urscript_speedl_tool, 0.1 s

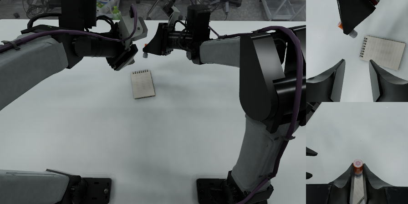R -24 451 417, -90 24 36, 43 58 69, 14. L -80 406 347, 63 61 48, 40 28 -88, 42. Camera 555, -1 92 40, 100 1 0

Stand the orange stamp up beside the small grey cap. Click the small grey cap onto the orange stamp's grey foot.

speedl(in_tool([-0.014, 0.031, 0.061, 0.38, 0.19, -1.33]), a=5) # right
rq_move(255) # right
speedl(in_tool([0.007, 0.004, -0.002, 0.03, 0.01, -0.01]), a=5) # left
rq_move(132) # left
